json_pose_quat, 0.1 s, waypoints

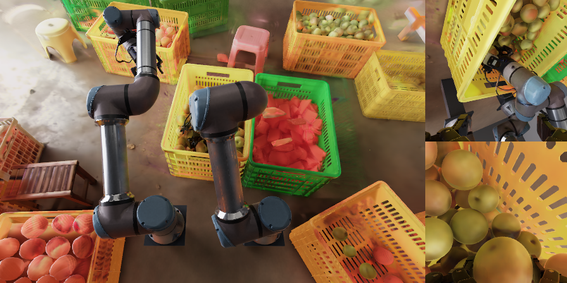R 435 78 164, -34 -2 -94, -60 78 20, 70. L 627 286 498, -67 -55 -49, 36 -82 44, 87. Camera -187 24 1305, 51 -1 -86, 0 -100 2
{"right": {"position": [0.435, 0.078, 0.164], "rotation": [0.166, 0.329, -0.928, -0.047], "gripper": 0.070}, "left": {"position": [0.627, 0.286, 0.498], "rotation": [0.288, 0.861, 0.069, -0.414], "gripper": 0.087}}

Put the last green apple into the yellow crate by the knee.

{"right": {"position": [0.465, 0.018, 0.264], "rotation": [0.166, 0.325, -0.930, -0.049], "gripper": 0.029}, "left": {"position": [0.627, 0.286, 0.499], "rotation": [0.286, 0.861, 0.069, -0.414], "gripper": 0.088}}
